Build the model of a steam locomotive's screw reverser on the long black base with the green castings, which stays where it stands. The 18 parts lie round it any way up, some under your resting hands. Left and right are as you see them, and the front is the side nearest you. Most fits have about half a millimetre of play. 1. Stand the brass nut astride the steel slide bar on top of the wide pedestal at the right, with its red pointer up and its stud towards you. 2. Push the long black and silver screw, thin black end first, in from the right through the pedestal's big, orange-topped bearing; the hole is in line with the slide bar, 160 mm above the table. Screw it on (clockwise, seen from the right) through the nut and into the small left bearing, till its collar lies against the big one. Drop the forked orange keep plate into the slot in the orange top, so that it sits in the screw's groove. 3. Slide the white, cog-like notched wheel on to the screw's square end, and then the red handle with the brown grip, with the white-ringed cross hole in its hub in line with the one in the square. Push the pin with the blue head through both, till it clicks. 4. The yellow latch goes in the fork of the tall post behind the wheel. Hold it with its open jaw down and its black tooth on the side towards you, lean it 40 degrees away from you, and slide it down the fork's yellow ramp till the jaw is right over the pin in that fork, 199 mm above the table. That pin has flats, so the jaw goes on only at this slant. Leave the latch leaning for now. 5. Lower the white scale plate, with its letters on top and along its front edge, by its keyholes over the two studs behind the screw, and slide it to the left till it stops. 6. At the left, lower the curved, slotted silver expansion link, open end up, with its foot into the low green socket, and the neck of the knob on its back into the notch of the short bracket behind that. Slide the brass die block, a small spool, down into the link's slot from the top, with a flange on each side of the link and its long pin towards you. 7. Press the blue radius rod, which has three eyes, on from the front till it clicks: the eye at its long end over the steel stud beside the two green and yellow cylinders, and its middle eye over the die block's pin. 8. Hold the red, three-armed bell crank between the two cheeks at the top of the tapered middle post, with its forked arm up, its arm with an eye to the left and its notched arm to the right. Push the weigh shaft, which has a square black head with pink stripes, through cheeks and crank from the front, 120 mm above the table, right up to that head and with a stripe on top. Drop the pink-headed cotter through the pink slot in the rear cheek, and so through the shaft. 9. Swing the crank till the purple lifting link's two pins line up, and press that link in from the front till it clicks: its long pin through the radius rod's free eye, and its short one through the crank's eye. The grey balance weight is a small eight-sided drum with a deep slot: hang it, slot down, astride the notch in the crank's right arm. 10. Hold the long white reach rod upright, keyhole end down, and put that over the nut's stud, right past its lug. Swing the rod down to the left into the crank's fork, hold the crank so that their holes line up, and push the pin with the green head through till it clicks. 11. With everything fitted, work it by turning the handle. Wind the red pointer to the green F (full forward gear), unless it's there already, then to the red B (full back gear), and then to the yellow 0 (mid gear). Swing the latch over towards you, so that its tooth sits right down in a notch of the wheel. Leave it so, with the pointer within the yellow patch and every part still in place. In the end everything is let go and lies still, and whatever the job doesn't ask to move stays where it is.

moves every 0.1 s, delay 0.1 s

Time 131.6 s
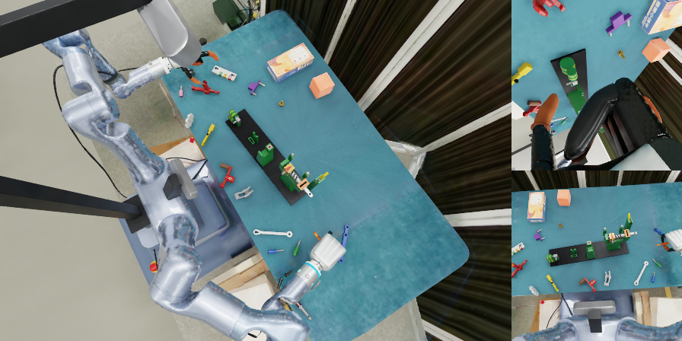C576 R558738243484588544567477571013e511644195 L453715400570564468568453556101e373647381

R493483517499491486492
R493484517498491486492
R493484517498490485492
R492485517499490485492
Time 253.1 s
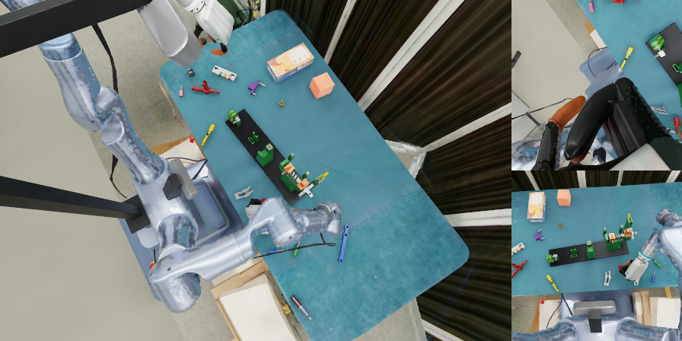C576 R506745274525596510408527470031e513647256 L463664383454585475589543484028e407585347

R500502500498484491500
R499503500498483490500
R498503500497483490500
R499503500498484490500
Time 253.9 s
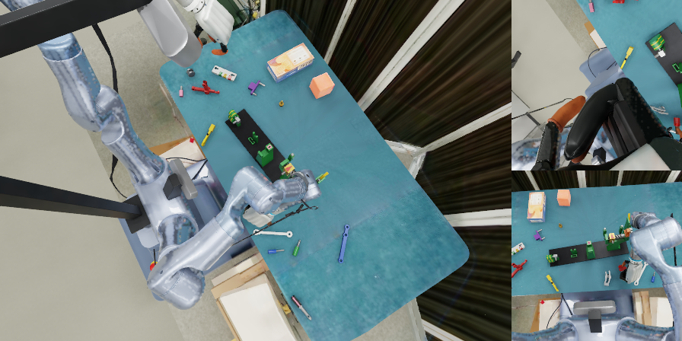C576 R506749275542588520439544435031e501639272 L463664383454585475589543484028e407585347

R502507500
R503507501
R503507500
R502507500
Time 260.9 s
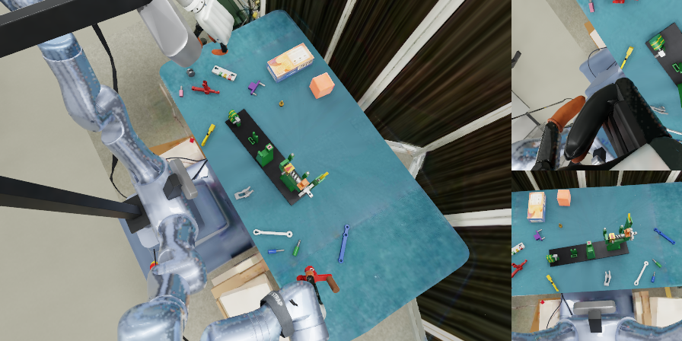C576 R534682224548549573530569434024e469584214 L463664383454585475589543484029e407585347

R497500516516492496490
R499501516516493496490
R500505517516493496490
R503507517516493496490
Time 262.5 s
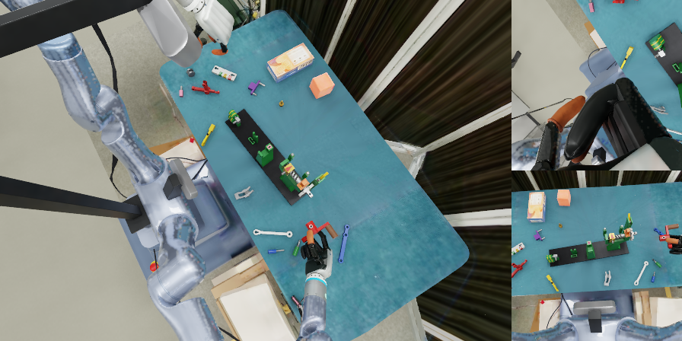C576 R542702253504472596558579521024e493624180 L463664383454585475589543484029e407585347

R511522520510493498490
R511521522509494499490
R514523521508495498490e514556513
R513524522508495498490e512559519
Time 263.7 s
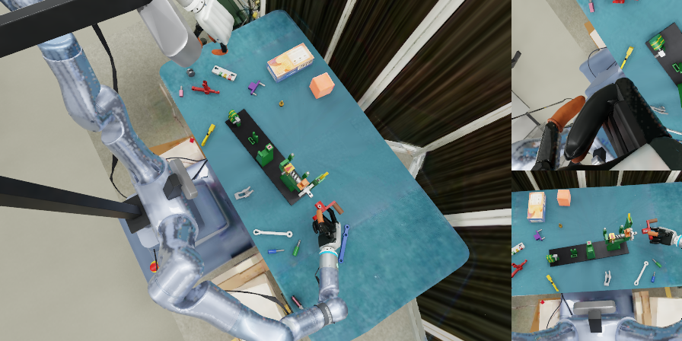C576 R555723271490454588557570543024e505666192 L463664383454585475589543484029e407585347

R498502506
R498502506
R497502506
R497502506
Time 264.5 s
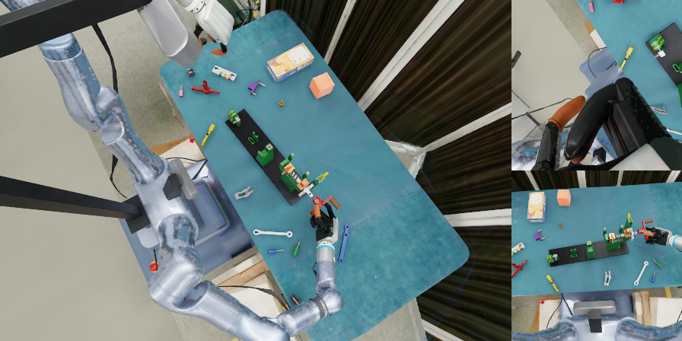C576 R553724275490454588558570543024e504669192 L463664383454585475589543484029e407585347

hold
R498500500499499506490
R498500500496500511490
R498500500494500511490
R498500499494500511490
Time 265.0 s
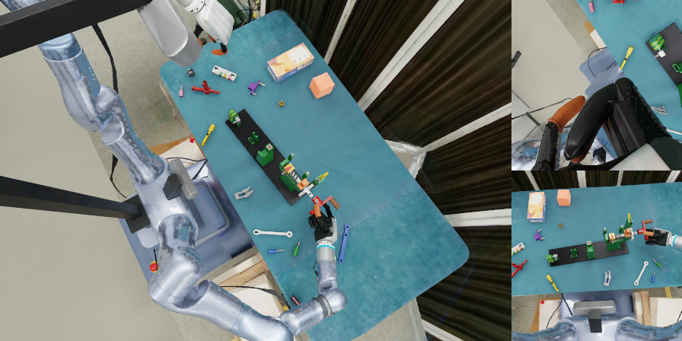C576 R553724275496456590550577540024e506667193 L463664383454585475589543484029e407585347

R497501499495499512490
R498502499495499511490
R498501500494500511490
R498500500494500512490
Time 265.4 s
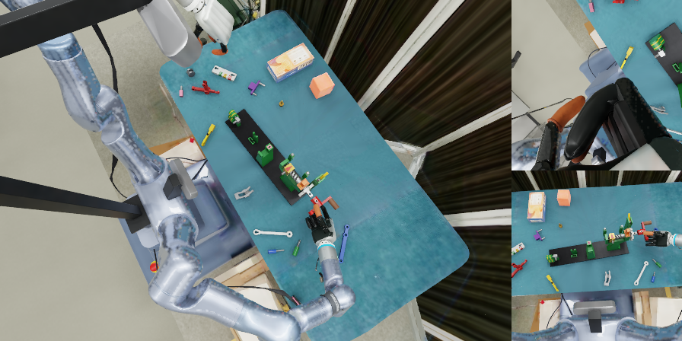C576 R552725275504463593535587534024e510663198 L463664383454585475589543484029e407585347

R499500499495500511490
R498501500495500512490
R497501500497499507490
R498500501
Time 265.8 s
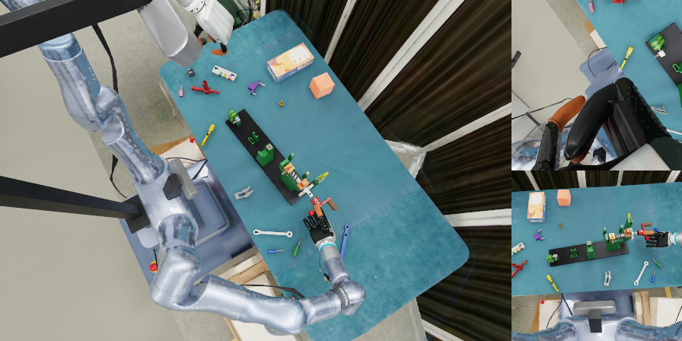C576 R551725275510470595520594527024e513662204 L463664383454585475589543484029e407585347

hold
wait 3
R500500501
R499500503500501499490
R499500503e498495492
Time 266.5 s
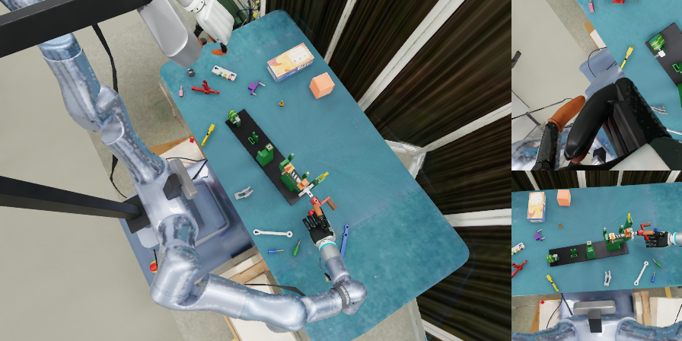C576 R551725275510471595519594527024e514662205 L463664383454585475589543484029e407585347

R500500500
R500499501
R499499502
R500499502
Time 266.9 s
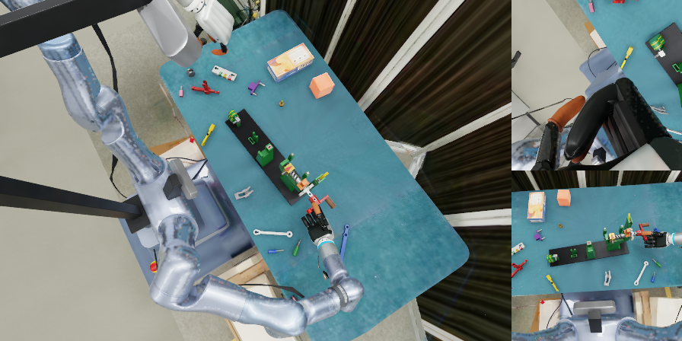C576 R550725276510471595520594527024e513661203 L463664383454585475589543484029e407585347

R499500502
R498500502
R498500503
R498499504
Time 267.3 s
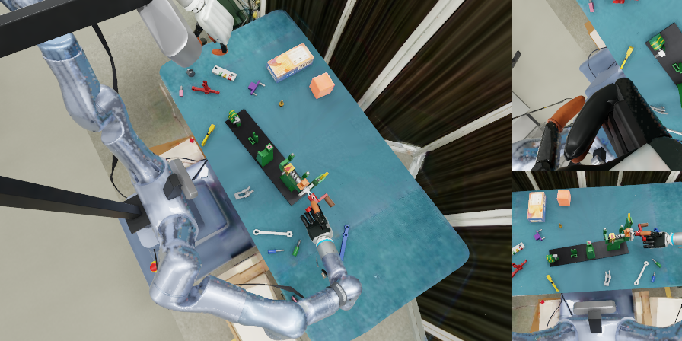C576 R549725278510470595520594527024e513660202 L463664383454585475589543484029e407585347

R497500504
R497500504
R497500504
R497500504
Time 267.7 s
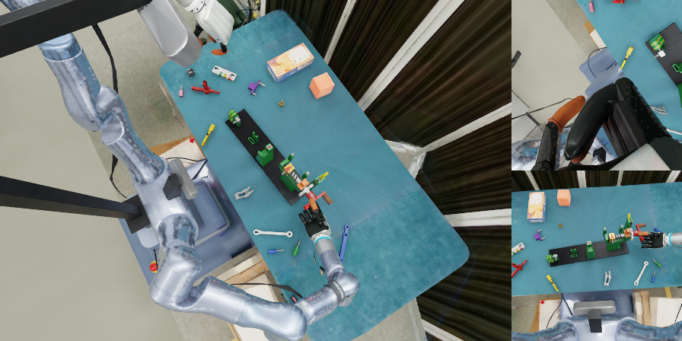C576 R547725280510470595520594527024e513659201 L463664383454585475589543484029e407585347

R498500503
R499500502
R500500500
hold
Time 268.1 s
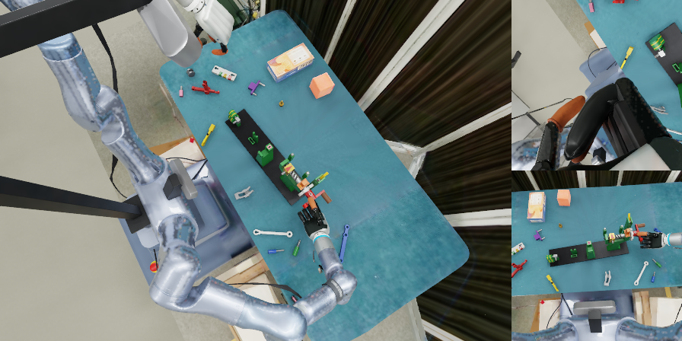C576 R547725281510471595520594527024e512659200 L463664383454585475589543484029e407585347

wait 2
R499500500
R498501501
R498501501
R500500500
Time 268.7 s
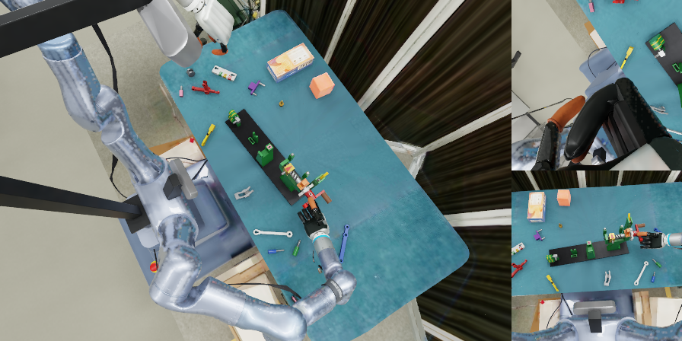C576 R547725281510470595520594527024e512659200 L463664383454585475589543484029e407585347

hold
hold
hold
hold
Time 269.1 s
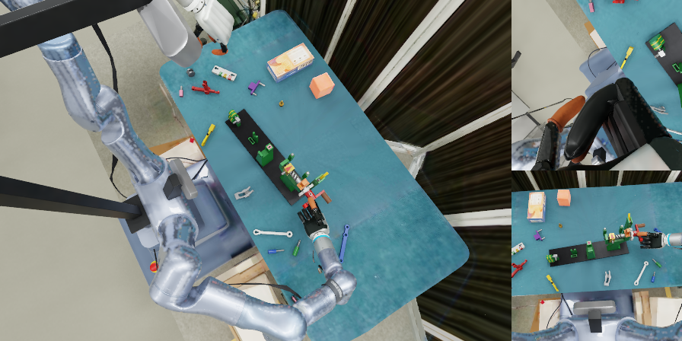C576 R547725281510470595520594527024e512659200 L463664383454585475589543484029e407585347

hold
R499500501
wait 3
R498499503
R498499503
R498499502
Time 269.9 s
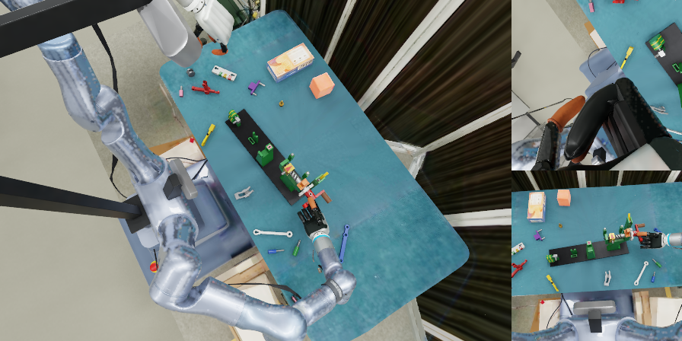C576 R547725281510471595520594527024e512658200 L463664383454585475589543484029e407585347

R498499501
R498500501
R498500501
R498501501
R498501501
R498501502
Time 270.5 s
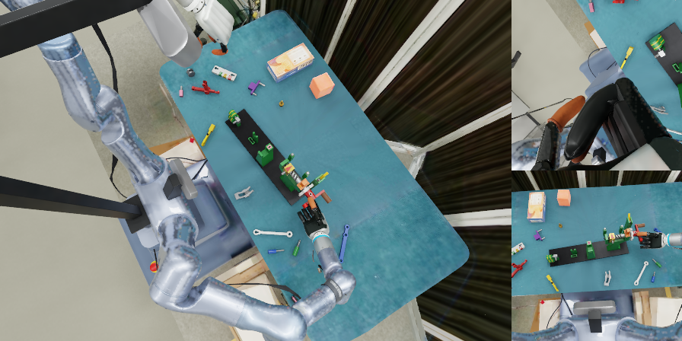C576 R547725281510471595521594527024e512658200 L463664383454585475589543484029e407585347

R499502502
R499501502
R500501502
R500500502
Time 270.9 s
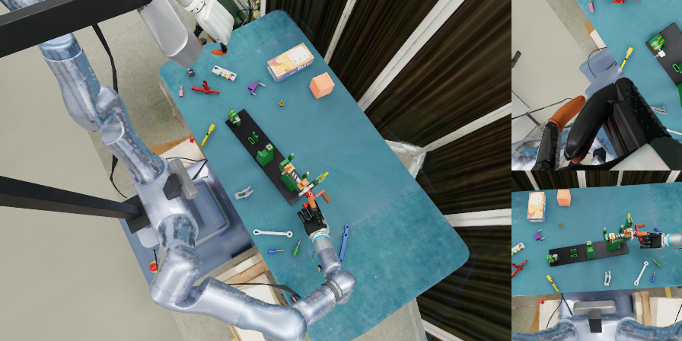C576 R547725281510471595520594527024e512659200 L463664383454585475589543484029e407585347

hold
R500500501
R500499501
R499499501
R498499501
hold
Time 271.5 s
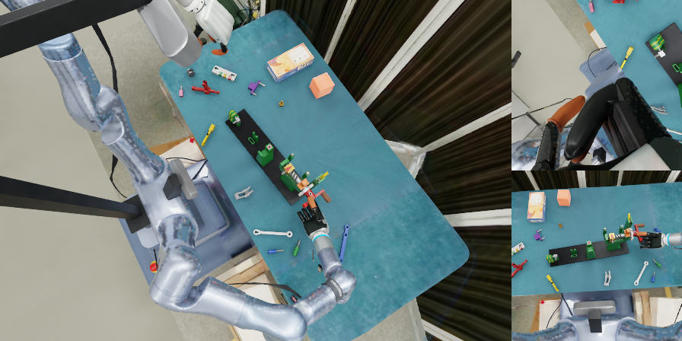C576 R546725281510471595520594527024e512658200 L463664383454585475589543484029e407585347

R499501501
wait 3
R499500501
R499500501
R498500501
R500500500
hold
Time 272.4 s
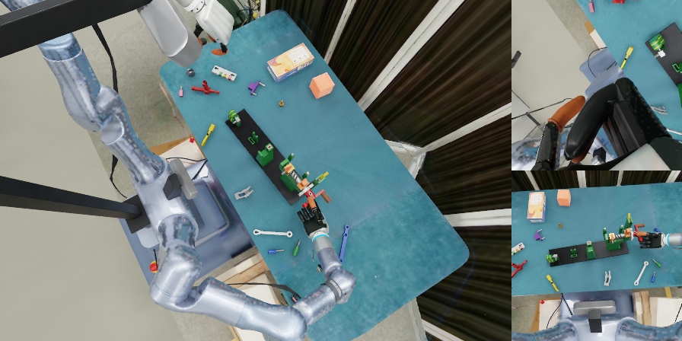C576 R546725281510471595520594527024e512658200 L463664383454585475589543484029e407585347

hold
hold
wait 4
R500500500500500500514
R500500500500500500514
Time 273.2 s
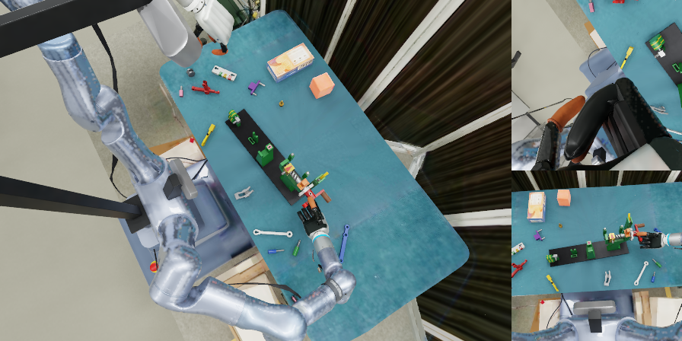C576 R546725281510471595520594527024e512659200 L463664383454585475589543484029e407585347

R500500500500500500511
R500500500500500500505
hold
hold
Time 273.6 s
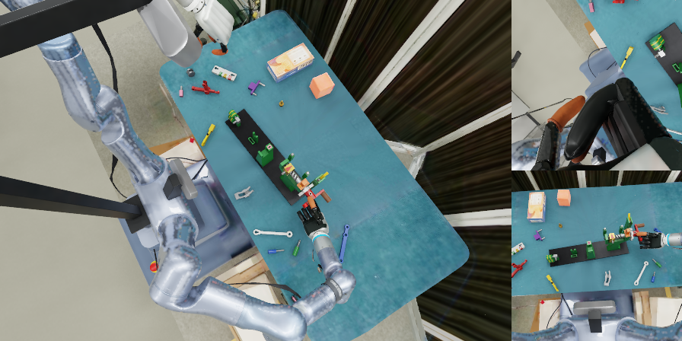C576 R546725281510471595520594527027e512659200 L463664383454585475589543484029e407585347

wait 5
R504502489
R508505477
R503508474501505506500
R494510476503509512500
R490510482505510515500
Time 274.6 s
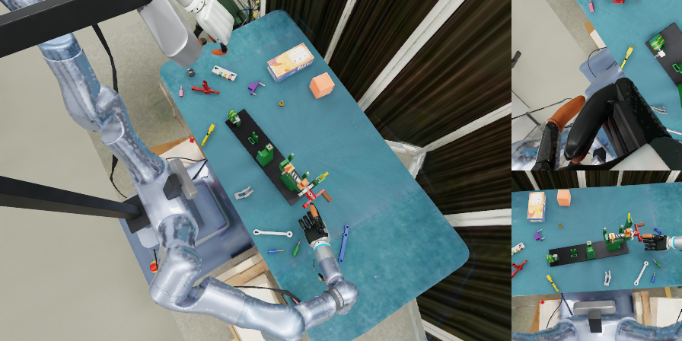C576 R547727273515470594516595527027e511662199 L463664383454585475589543484029e407585347

R492508487505511515500
R491505491505511516500
R491505490505511516500
R490506490505510515496
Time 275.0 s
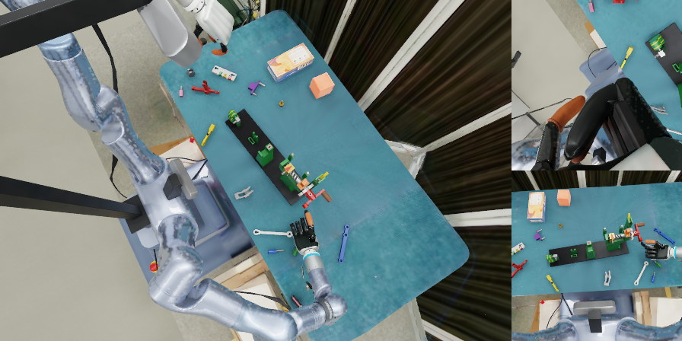C576 R544731268536470588499595532027e507668195 L463664383454585475589543484030e407585347

R491507490505510516500
R492507490505511516500
R491507490504511516500
R490506489504511516500
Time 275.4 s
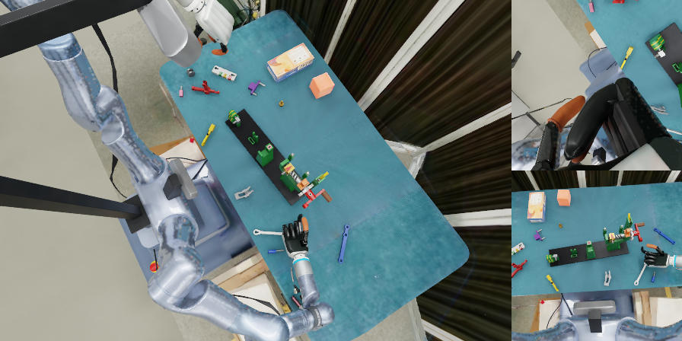C576 R540733264556475579483590540027e502672192 L463664383454585475589543484030e407585347

R490506490505511515500
R490506490505511515500
R490506490505510516500
R491506490505510516500
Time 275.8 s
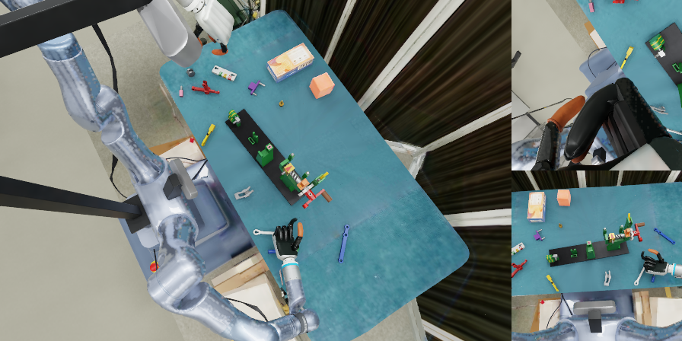C576 R536736260572485568471582550027e496676187 L463664383454585475589543484030e407585347

R491507490505511515500
R491506490505511515500
R491506490504511516500
R491506489504511516500
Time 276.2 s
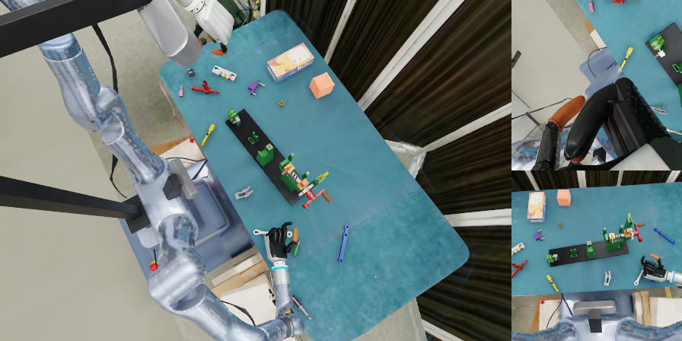C576 R533739256584499555461570560027e490679184 L463664383454585475589543484030e407585347

R491507489504511515500
R492507490505511515500
R492506490505511515500
R491506490505511516500
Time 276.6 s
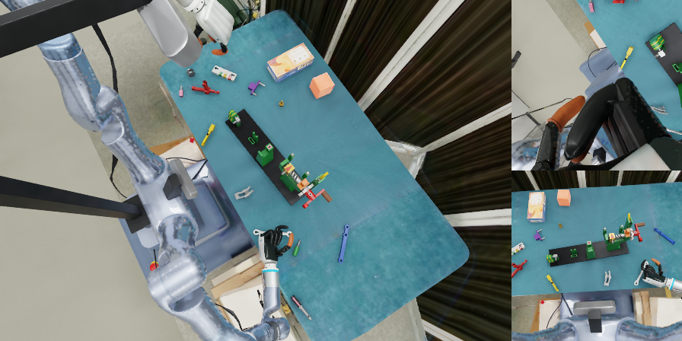C576 R529741252590516542457556571027e483680180 L463664383454585475589543484030e407585347

R491507489504511516500
R491507490504511515500e477502492
R492506489504511515500e477502492
R492506490504511515500
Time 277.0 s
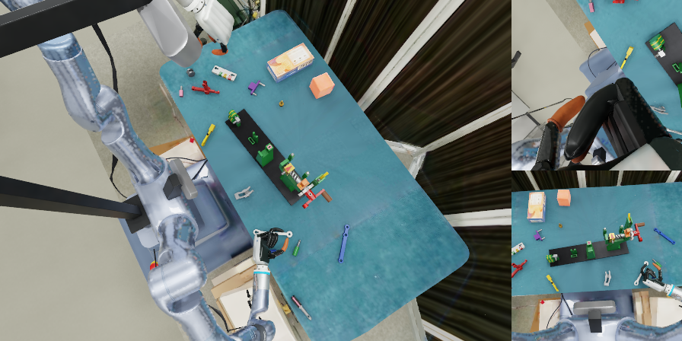C576 R525744248589535529457541581027e475680177 L463664383454585475589543484030e407585347

R492506490505511515500
R491506489505511515500
R491506489504511515500
R492507489504511515500
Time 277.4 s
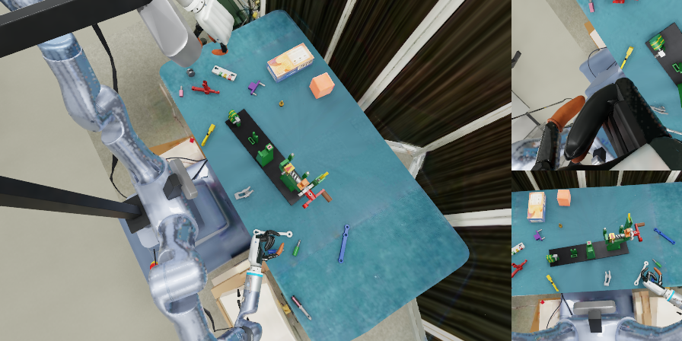C576 R522747244583553519463525589027e467680174 L463664383454585475589543484030e407585347

R492507488504511516500
R491506489504511516500
R492506489504511515500
R492507489504511515500
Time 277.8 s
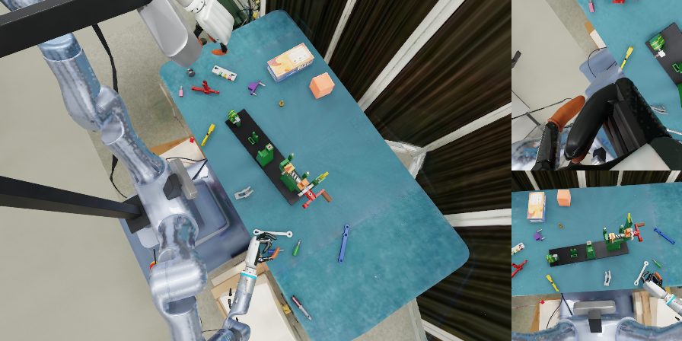C576 R518749240571570511473512596027e461677172 L463664383454585475589543484030e407585347

R492507489504511515500
R491510487503509513500
R491511486502507510500
R493510488501506508500
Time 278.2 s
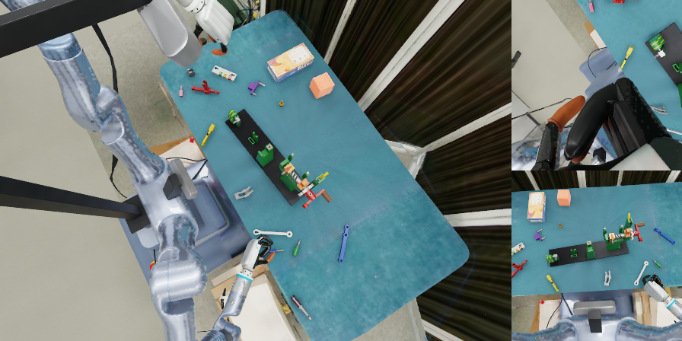C576 R515753235557582507485502599027e457676171 L463664383454585475589543484030e407585347

R496506493501504505500
R500507497
R502508498
R503507499
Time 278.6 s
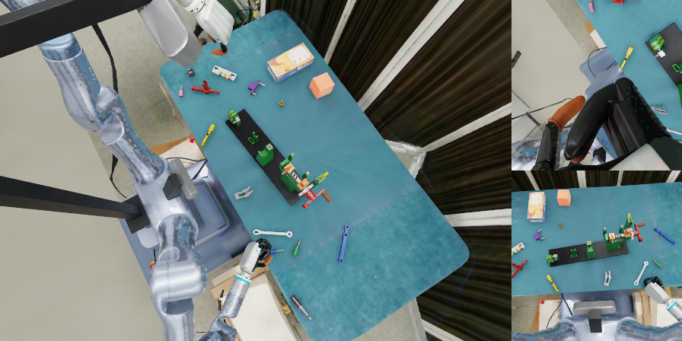C576 R513756233552585505489500599027e456676171 L463664383454585475589543484030e407585347

R503506500
R503507500
R503507499
R503505499
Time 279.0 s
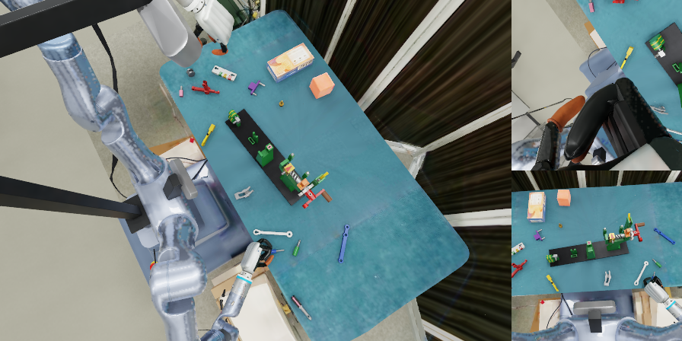C576 R514759233552585505489500599027e457679172 L463664383454585475589543484030e407585347

R502502500
hold
hold
hold
